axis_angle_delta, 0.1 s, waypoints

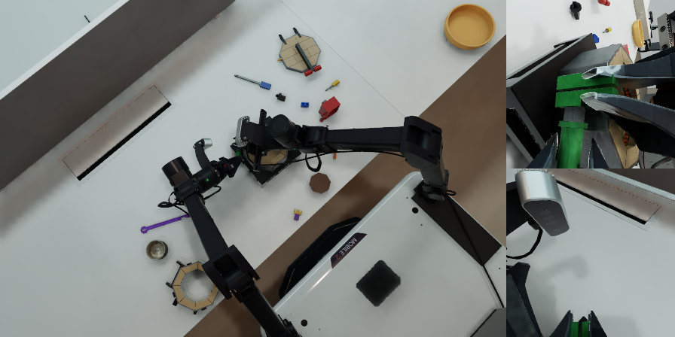R 480 31 118, 67 56 -48, 64 -77 0, 14. L 448 61 92, -6 -92 -38, -38 -33 86, 25. Camera 204 200 1200, 17 -13 -98, -69 -73 -2

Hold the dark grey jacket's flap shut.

right position: -0.4 0.3 -0.2; rotation: 0.19 0.41 0.89 1.1; gripper: 0.0
left position: 0.1 0.1 0.3; rotation: -0.41 -0.37 0.83 12.7; gripper: 2.6
